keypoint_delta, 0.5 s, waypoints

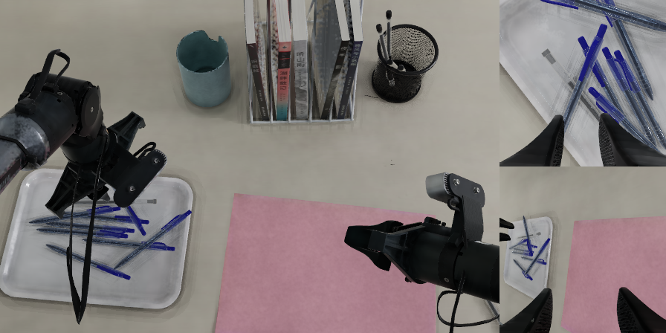R 130 719 218, -67 62 41, 70 72 4, 47. L -213 782 318, -1 100 -2, -59 -2 -81, 26. Camera 853, -2 92 40, 100 2 0

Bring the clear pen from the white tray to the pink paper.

R500500500503503501497497500 L501545510501501510502500498
